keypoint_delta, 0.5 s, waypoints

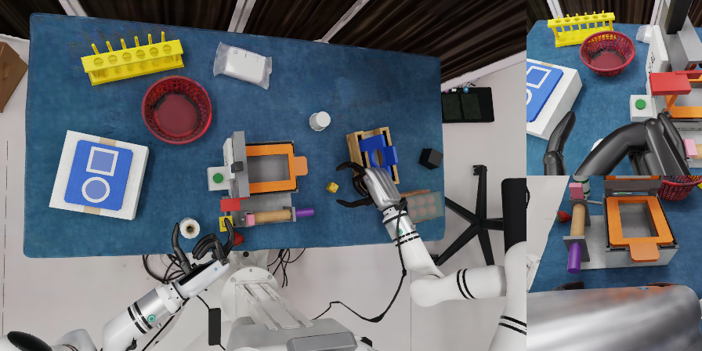R 421 824 31, -76 65 1, -2 -3 100, 72, tips -15 84 133, -28 143 148, -26 72 85, -38 80 64, -56 81 57. L 61 736 -57, -8 64 76, 100 0 10, 91, tips 31 76 130, 47 158 138, 41 79 83, 54 82 67, 68 86 54. Camera 949, 25 97 6, 97 -25 0

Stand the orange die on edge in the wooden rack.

R446558566481460485468466475 L500500500507500501494500499t500501500i500499500
